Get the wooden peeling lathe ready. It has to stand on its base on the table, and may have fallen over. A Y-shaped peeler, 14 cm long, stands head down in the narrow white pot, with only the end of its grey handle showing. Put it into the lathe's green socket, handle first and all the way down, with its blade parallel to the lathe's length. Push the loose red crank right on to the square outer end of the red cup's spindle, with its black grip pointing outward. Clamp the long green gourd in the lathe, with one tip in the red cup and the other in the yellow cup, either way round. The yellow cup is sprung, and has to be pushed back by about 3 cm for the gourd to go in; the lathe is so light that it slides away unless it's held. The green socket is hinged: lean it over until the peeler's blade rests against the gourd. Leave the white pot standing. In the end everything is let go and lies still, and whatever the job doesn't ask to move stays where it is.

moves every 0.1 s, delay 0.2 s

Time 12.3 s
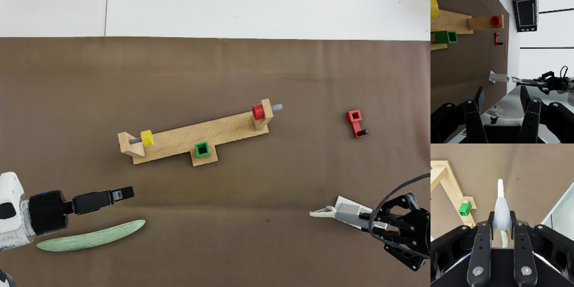C582 R577644231451587506518517403023e616583107 L463644247591533525533406504050e406578118

R473496502509487513490 L531497477504492480500
R479497502507490511490 L525496481504493484500
R477498504509490511490 L524499479503494486500
R473498505512490512490 L521496481503494486500
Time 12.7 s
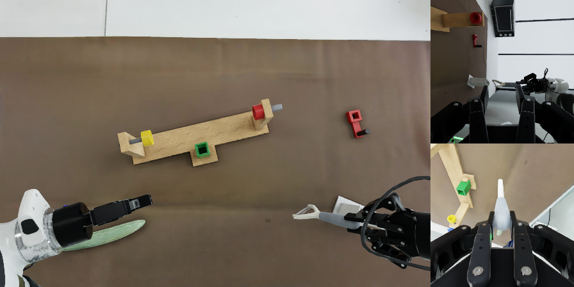C582 R569643231441581505528526408023e619583109 L473645243594515531515401503042e404579116

R468498505516490513490 L514493485503495489500
R466499504518491514490 L508493487503497493500
R466500503521493513490 L502491490503498496500
R467500502523495513490 L499489493503498497500
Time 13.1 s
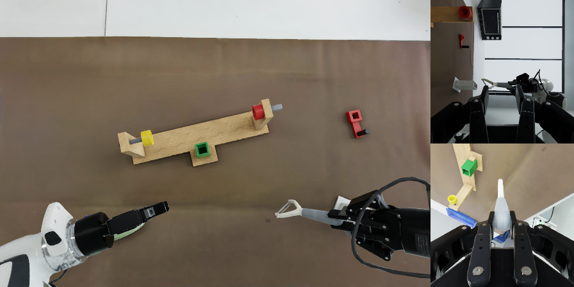C582 R560642233431572506534540415023e621582111 L480646239593504536503400502042e403579117

R468499500524497513490 L499489493503499497500
R469498497525497513490 L499490492503499497500
R470496495525498513490 L499492492502499498500
R471495493525498513490 L499494493
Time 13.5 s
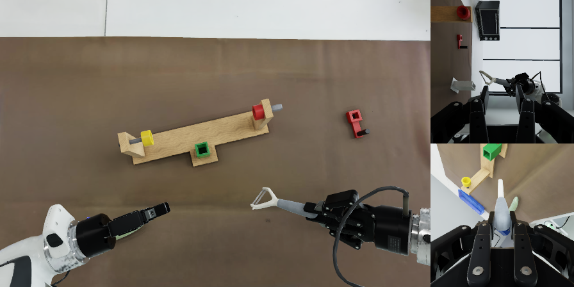C582 R548644237422561515533561428023e625582112 L480646239593502536502400501042e402579116

R471494493525498513490 L500497495
R472494494525497513490 L500499498
R472494495525497513490
R472495498524497513490 L500502503
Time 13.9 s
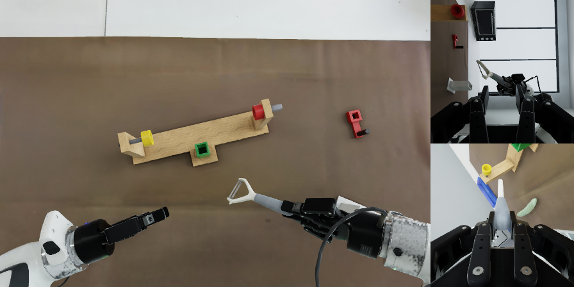C582 R538644238415547525527578444023e628582114 L480644237593500537500400499042e402580113

R472497502524497512490 L500502504
R472499504522498511490 L500502504
R480500505516498508490 L501502504
R481498504514498508490 L501502504
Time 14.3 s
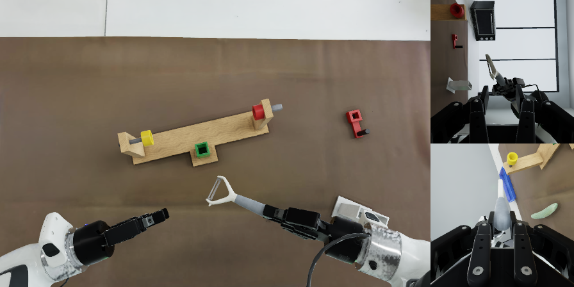C582 R527643237408525532515594470023e631582119 L480643236593499537500400499042e402580112

R483494505513498508490 L501502504e496498506
R484491505513498508490 L501501504e496498506
R485491505511498507490 L501501503
R489491505508499506490 L501499503
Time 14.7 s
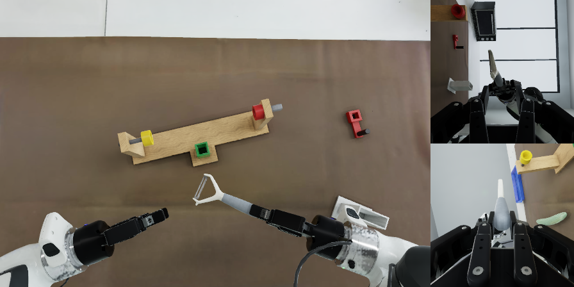C582 R521645237406514532509598484023e628580125 L479644236593500537500400499042e401580112

R490491506507499505490 L500499503
R491491505507499505490 L500500503
R490491505507499505490 L501501503
R490491504507499506490 L501502502
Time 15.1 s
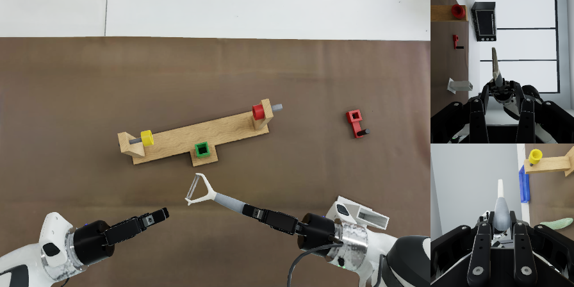C582 R518645238405507532505600492023e625579128 L480643237593500538500400499042e401580112

R491492504506499505490 L501502502
R494492504505500504490 L500502501
R497492504503500503490
R499491503502500503490
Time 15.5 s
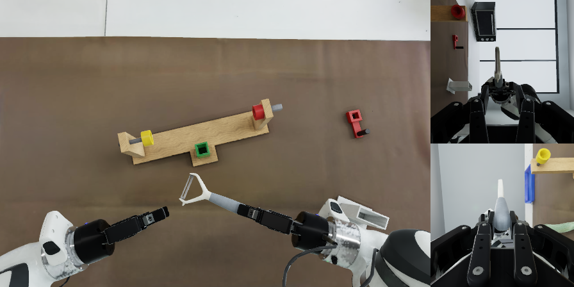C582 R515645238405503531502600498023e623578131 L480644237593500538500400500042e400580113

R499490503501500503490
R500490502501500503490
R500492502
R500495501
